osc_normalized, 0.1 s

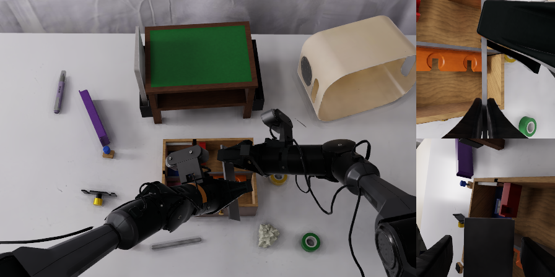R 376 -35 118, 22 85 -48, 15 -51 -84, 60. L 304 -23 120, 40 -47 -78, 4 -85 53, 4. Camera -9 8 972, 45 1 -89, 2 -100 0

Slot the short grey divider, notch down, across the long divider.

[-0.034, -0.067, 0.035, -0.004, 0.008, -0.016, -0.22, 0.000, 0.000, 0.000, 0.000, 0.000, 0.000, 1.00]
